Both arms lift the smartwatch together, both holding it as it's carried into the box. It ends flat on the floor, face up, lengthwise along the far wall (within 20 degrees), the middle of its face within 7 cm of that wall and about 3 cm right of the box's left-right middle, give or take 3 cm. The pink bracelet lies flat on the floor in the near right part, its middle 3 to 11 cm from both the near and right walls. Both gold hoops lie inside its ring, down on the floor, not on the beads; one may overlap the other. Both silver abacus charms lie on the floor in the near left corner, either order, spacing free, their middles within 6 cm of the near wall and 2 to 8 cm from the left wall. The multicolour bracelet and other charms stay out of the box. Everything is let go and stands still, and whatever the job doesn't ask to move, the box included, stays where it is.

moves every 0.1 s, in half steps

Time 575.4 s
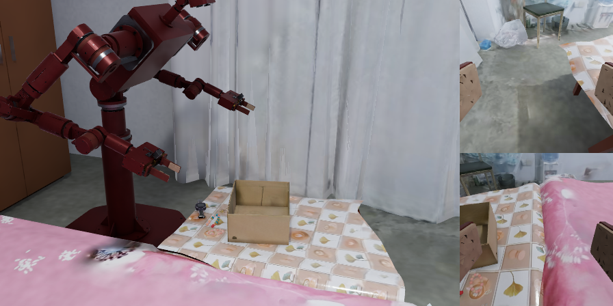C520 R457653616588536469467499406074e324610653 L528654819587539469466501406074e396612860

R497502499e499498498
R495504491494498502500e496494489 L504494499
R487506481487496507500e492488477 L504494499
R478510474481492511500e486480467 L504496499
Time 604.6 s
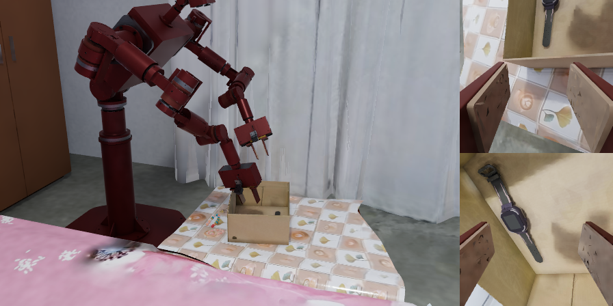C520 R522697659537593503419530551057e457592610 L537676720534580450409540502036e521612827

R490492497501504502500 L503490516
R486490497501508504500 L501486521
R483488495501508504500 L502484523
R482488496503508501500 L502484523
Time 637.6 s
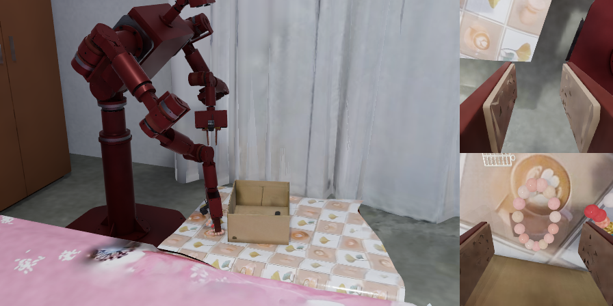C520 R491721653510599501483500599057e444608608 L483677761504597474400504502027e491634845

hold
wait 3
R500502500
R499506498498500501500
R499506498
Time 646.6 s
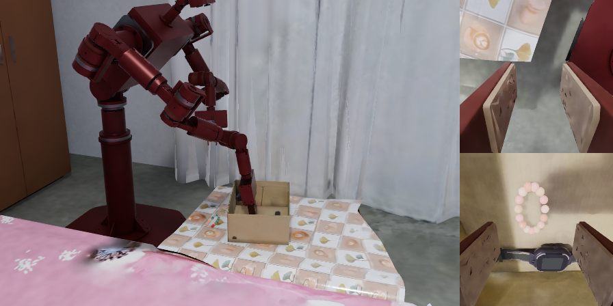C520 R525710658518598500510499600049e457605626 L483677761504597474400504502027e491634845

R471428521
R462438537
R457446547
R455452552
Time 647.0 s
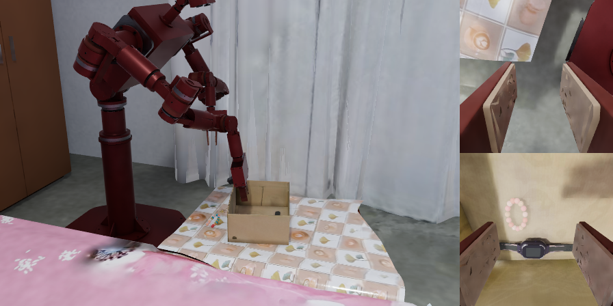C520 R516695667518598500510499600049e457600618 L483677761504597474400504502027e491634845

R455454552
R454452555
R454452555
R456452556
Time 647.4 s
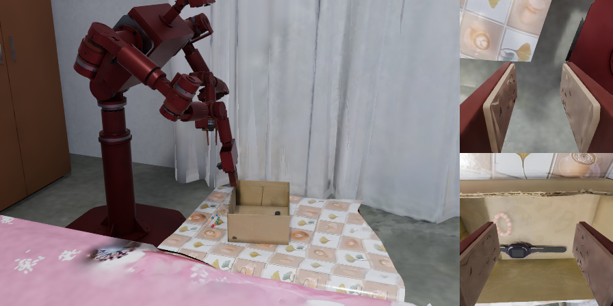C520 R507686677517598499510499599049e458598618 L483677761504597474400504502027e491634845

R456454554
R456454554
R454452557
R473472533
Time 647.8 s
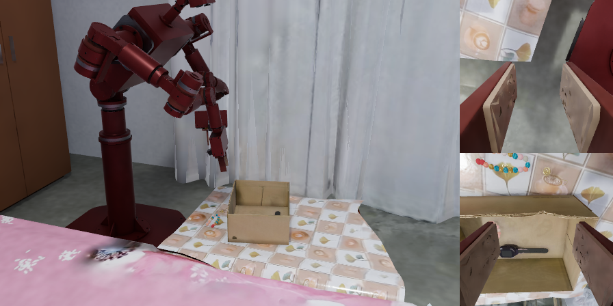C520 R497676690517598500509499600049e461596623 L483677761504597474400504502027e491634845

R494494508
hold
hold
hold
R501510502e500504506
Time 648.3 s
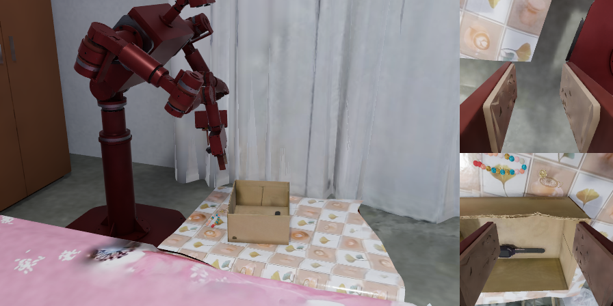C520 R497675691518598499509499600049e461597624 L483677761504597474400504502027e491634845

R506540511501502502500e495522517
R510578517501504504500e487542530
R509608524e479558542
R502626523503502501500e470564547
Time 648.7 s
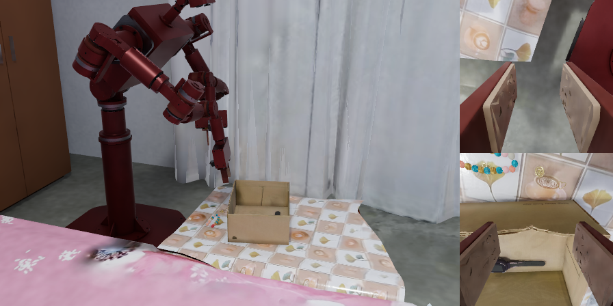C520 R500693694517599500512499599049e458605631 L483677761504597474400504502027e491634845

R492632520e465566551
R484628514498498501500e463562551
R478612510497496499500e465552551
R477586506497496499500e469538539
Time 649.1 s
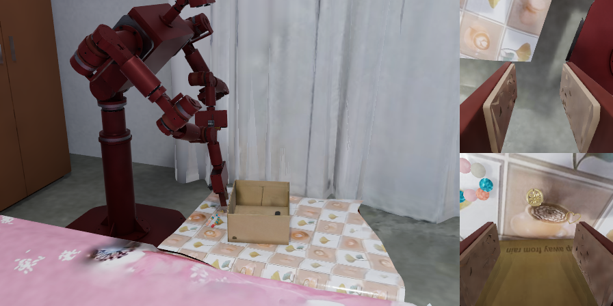C520 R497718696517599499510500599049e451617640 L483677761504597474400504502027e491634845

R482552504e482524526
R493520505e493508511
hold
hold
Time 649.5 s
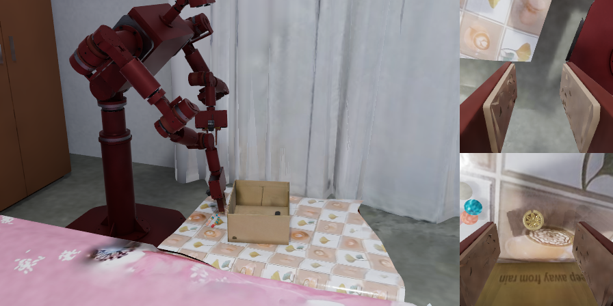C520 R496723696517599498510500600049e449619643 L483677761504597474400504502027e491634845

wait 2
R499502498500498500493
R499504498500498500493
R499506498500500500487
R499506498500500500488
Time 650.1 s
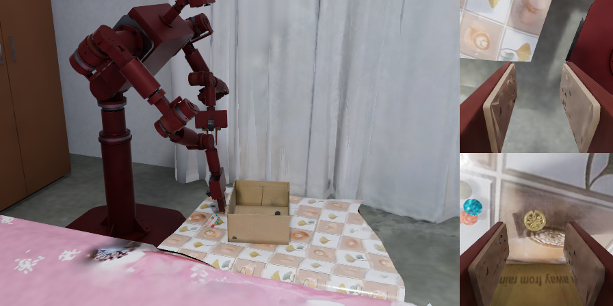C520 R496724696517599498509500600035e449619643 L483677761504597474400504502027e491634845

R497506499500500500495
R497506499
R499506498
R500506500
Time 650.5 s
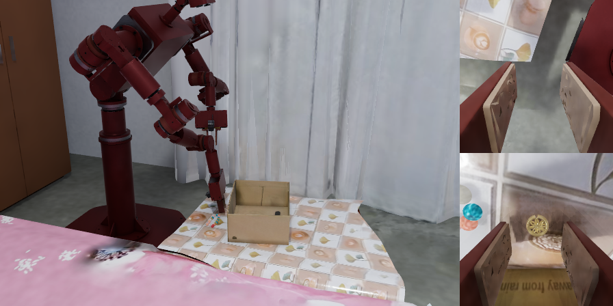C520 R495725696517599498509500600033e449620643 L483677761504597474400504502027e491634845

R500504500
R500504500
R500506500
R500506500
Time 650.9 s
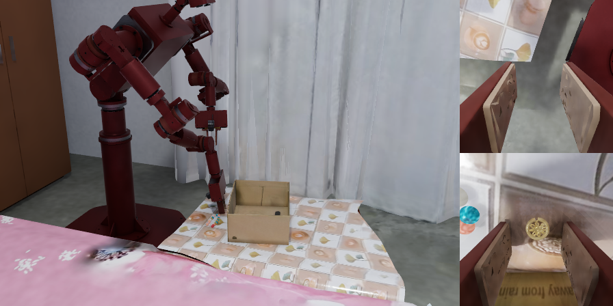C520 R496726696517599498509500600032e448620644 L483677761504597474400504502027e491634845

R500504500
R500504500
hold
hold
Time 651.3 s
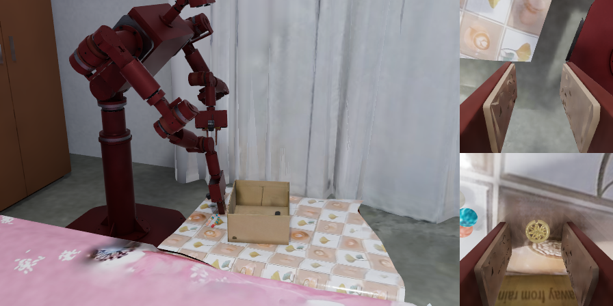C520 R496726696517599498509500600032e448620644 L483677761504597474400504502027e491634845

hold
hold
hold
hold
R500502500
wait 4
R500500500500500500493
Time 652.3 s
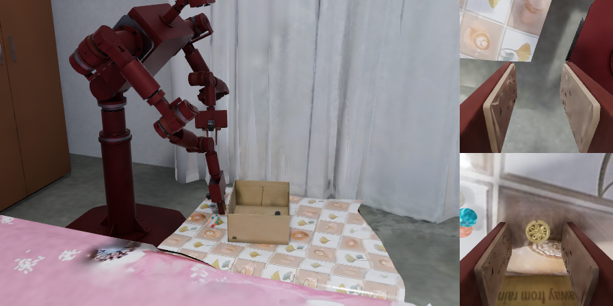C520 R496727695517599498509500600031e448620644 L483677761504597474400504502027e491634845

R500500500500500500493
R500500500500500500487
R501500502500500500487
R499500503500500500487
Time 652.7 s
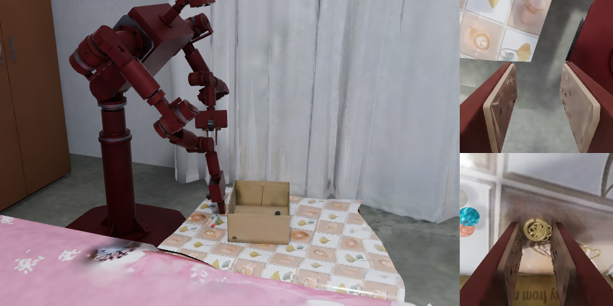C520 R496726695517599498509501600016e448620644 L483677761504597474400504502027e491634845

R497500499500500500492
hold
hold
hold
R500480500500500500506
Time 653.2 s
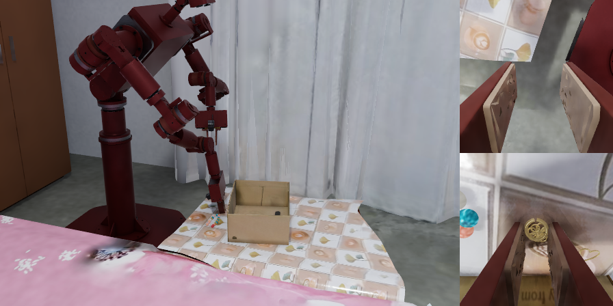C520 R495726696517599498509500600014e449620643 L483677761504597474400504502027e491634845

R502458499
R503438497
R502426499
R503420497
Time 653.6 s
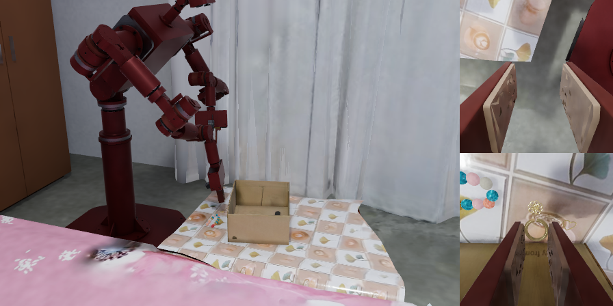C520 R495715696517599498508500600014e451616638 L483677761504597474400504502027e491634845

R504418494
R516424479
R528432467
R539442454
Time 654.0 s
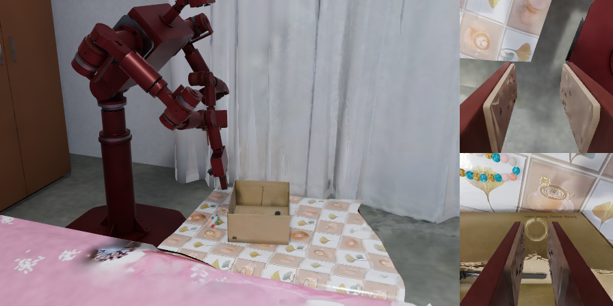C520 R499697691517599498508500600014e456608630 L483677761504597474400504502027e491634845

R543448448
R544452444
R544454446
R527474469
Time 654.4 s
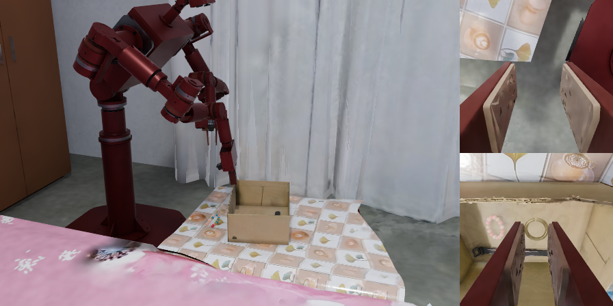C520 R508687680517598498509501600014e458600622 L483677761504597474400504502027e491634845

R507492491
hold
hold
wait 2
R504504499e501502504
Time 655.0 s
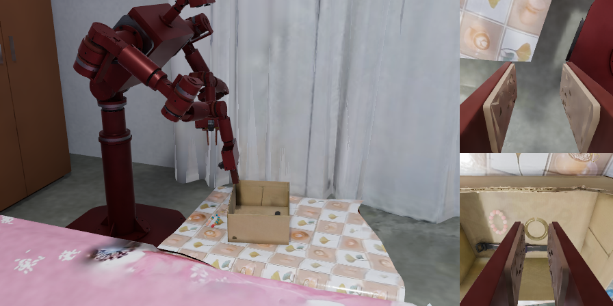C520 R509687680518598498509501600014e459600622 L483677761504597474400504502027e491634845

R514514497e501506508
R526526495503502501500e500510517
R538538493e499514522
R544548486503500501500e499518528
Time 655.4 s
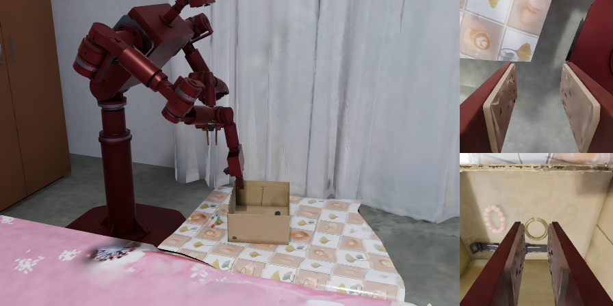C520 R515693678517599499509500600014e459602625 L483677761504597474400504502027e491634845

R546556479e498520530
R547560471503502501500e497520533
R540564464e497522533
R532566459e495522534
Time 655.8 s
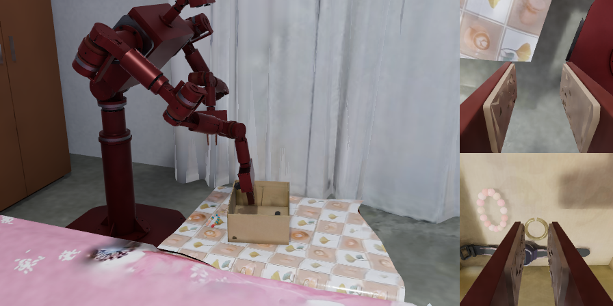C520 R525706670517599500509499600014e458606632 L483677761504597474400504502027e491634845

R524564453e494520532
R514560450499502498500e494518530
R505554454e494516525
R500546460497500499500e496512525
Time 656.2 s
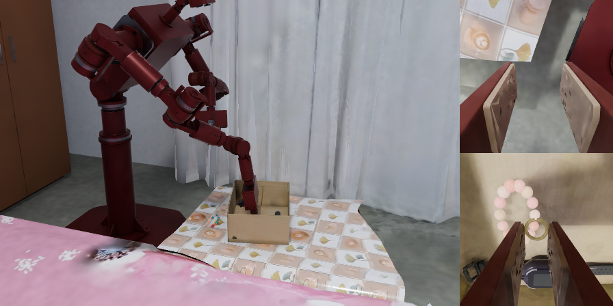C520 R527718660517598499509500600014e457610638 L483677761504597474400504502027e491634845

R497534469e497508520
R496518482498500501500e498506511
R497506492e500502506
hold
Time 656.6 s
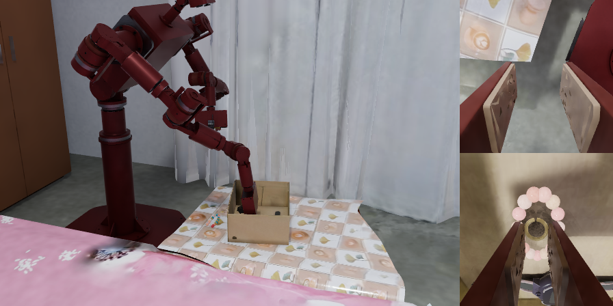C520 R527722657517599498510500600014e457611641 L483677761504597474400504502027e491634845

hold
hold
hold
R500500500500500500514
R500500500500500500513
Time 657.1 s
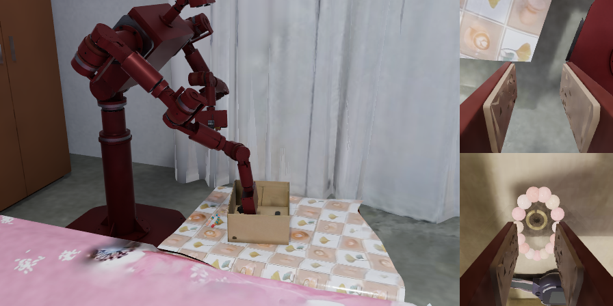C520 R527722657517599498510500600025e457611640 L483677761504597474400504502027e491634845

hold
hold
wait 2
R496476501
R490450501
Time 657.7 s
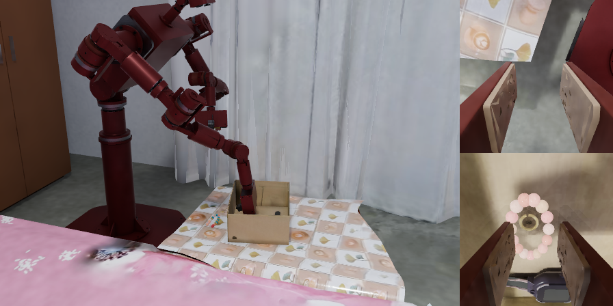C520 R525719658517599499510500599027e456610636 L483677761504597474400504502027e491634845

R488428496
R486416497
R475418513
R466426529499500503500
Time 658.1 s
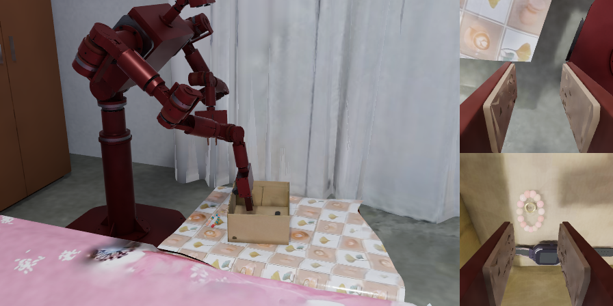C520 R522704659517599498511500599027e455605622 L483677761504597474400504502027e491634845

R458438543
R455446552
R452450555501498502500
R453450557
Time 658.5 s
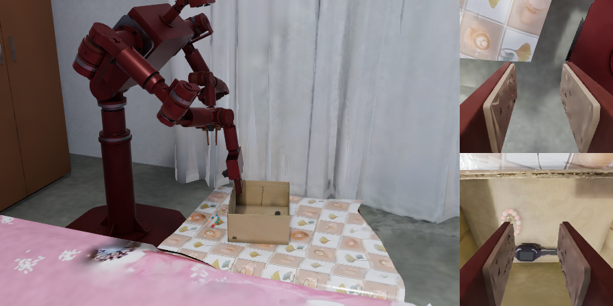C520 R511690672514599499510500599027e456602619 L483677761504597474400504502027e491634845

R453448559
R453450559499500503500
R473472533
R494492508
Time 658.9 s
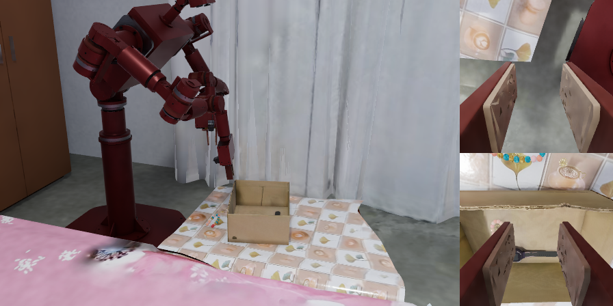C520 R503683682513599499509500600027e458601622 L483677761504597474400504502027e491634845

hold
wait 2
R496514508e498508507
R487548528501502502500e493530528
R470590553501502504500e483554555
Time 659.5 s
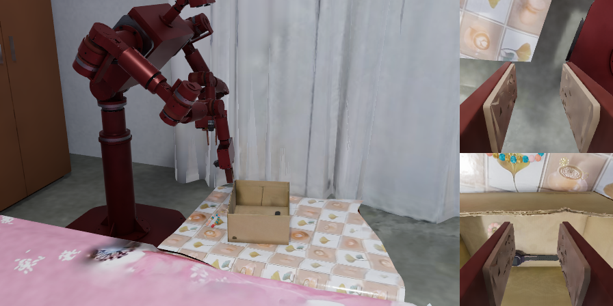C520 R502689685513599498511501599027e456605626 L483677761504597474400504502027e491634845

R452618574502502506500e474570577
R438628588e463576592
R429622593501498504500e457572598
R428602589e456558592
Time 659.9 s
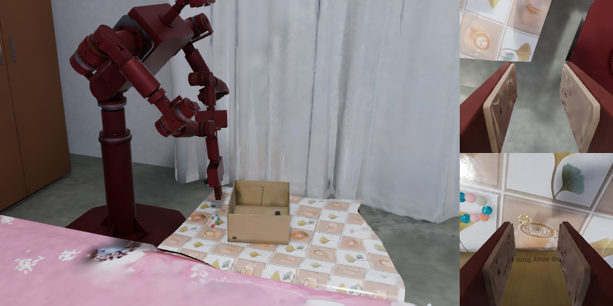C520 R490715702510599499511500599027e449619643 L483677761504597474400504502027e491634845

R438574575500496500500e461542575
R462542548e474524547
R484516521e490508519
R498504505
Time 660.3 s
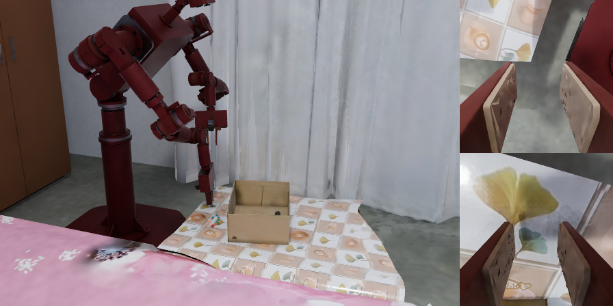C520 R482723710510600499509500600027e444624652 L483677761504597474400504502027e491634845

R500500500
hold
hold
R500504500501500502504
R503506501
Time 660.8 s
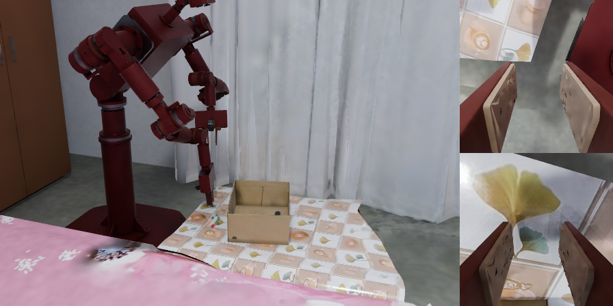C520 R483724710510600499509500600030e444624652 L483677761504597474400504502027e491634845

R502506499
R503504501
R503504501
R503504501
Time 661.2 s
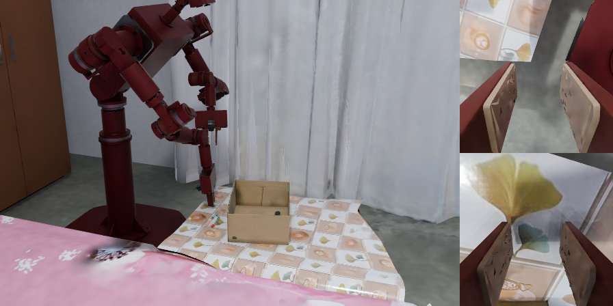C520 R484725710510600499509501600031e445624653 L483677761504597474400504502027e491634845

Re509492501
R500504500e508492499
R502504499
R500506500
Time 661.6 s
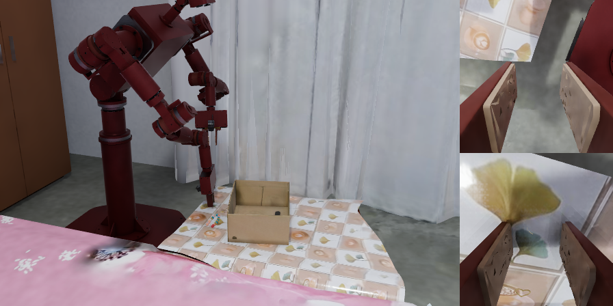C520 R483726710509600499510500600031e446623654 L483677761504597474400504502027e491634845

R500506500
R500504500
R500504500
hold
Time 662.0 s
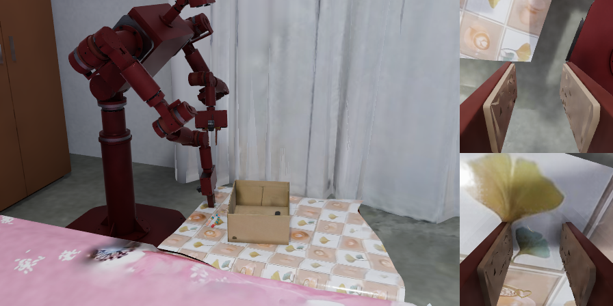C520 R484726710509600499510500600031e446623654 L483677761504597474400504502027e491634845

R500502500
R500504500
hold
hold
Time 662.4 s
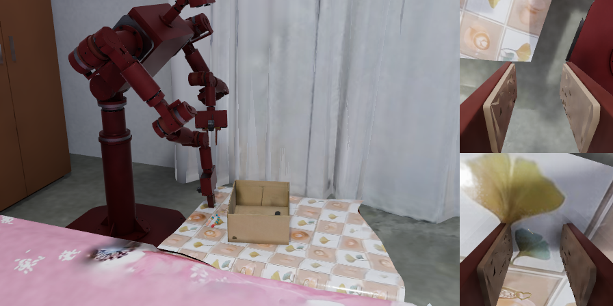C520 R484727710509600499510500600031e445623654 L483677761504597474400504502027e491634845

hold
hold
R500500500500498500493
R500500500500498500493
R500500500500500500487
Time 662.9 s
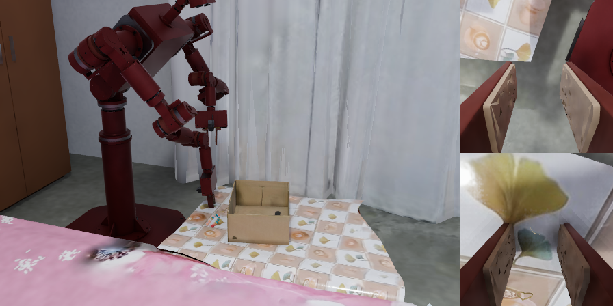C520 R484727710509600498509501600024e445623654 L483677761504597474400504502027e491634845

R501500502502500499487
R498500501500500500489
R497498499500500500493
hold
